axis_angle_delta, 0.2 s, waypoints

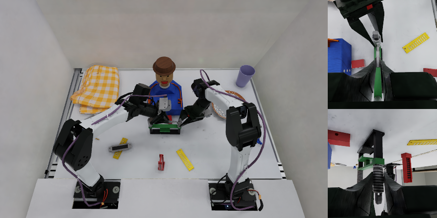R 300 -83 95, -23 45 -86, -88 -48 -1, 20. L 292 -14 141, -2 -88 -48, -100 2 0, 12. Camera -139 -17 935, 53 2 -85, 1 -100 -2

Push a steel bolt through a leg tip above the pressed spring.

right position: 0.3 -0.7 -2.5; rotation: -1.00 0.00 0.00 3.0; gripper: 0.0
left gripper: 0.0
